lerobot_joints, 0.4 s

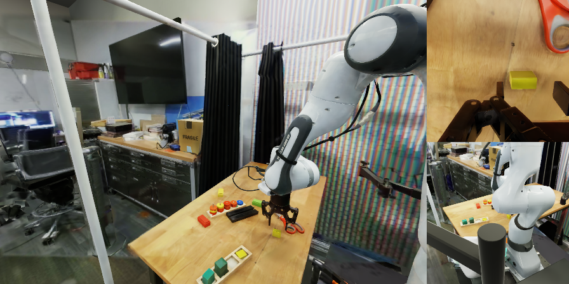R joints -16 12 -5 -151 2 162 -133, 388 -161 52, 0 -1 -100, -95 -32 0, 58. Camera 134 461 563, 69 -68 -23, -70 -71 -1
{"j1.pos": -16.4, "j2.pos": 11.9, "j3.pos": -5.4, "j4.pos": -151.4, "j5.pos": 2.3, "j6.pos": 162.4, "j7.pos": -133.4, "grip.pos": 68}

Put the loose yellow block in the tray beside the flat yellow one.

{"j1.pos": -17.0, "j2.pos": 16.6, "j3.pos": -4.4, "j4.pos": -150.3, "j5.pos": 3.6, "j6.pos": 165.6, "j7.pos": -134.4, "grip.pos": 68}
